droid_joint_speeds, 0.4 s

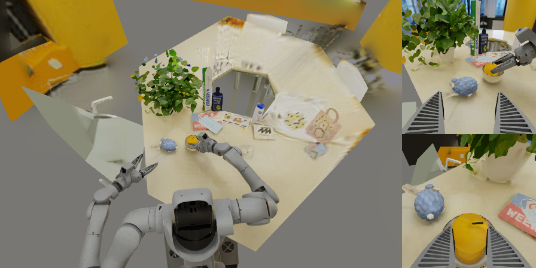R joints -43 -31 -23 -123 29 -61 9, 554 -10 78, 58 53 -62, 67 -74 0, 61. L joints 110 33 -45 -143 -39 27 -35, 388 257 192, 74 -52 -44, -57 -82 0, 99. Camera -140 -25 1325, 51 -3 -86, -9 -100 -2

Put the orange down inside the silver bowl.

[0.01, 0.01, 0.00, 0.00, 0.01, -0.02, -0.01, 0.36, 0.00, 0.00, 0.00, 0.00, 0.00, 0.00, 0.00, 0.16]
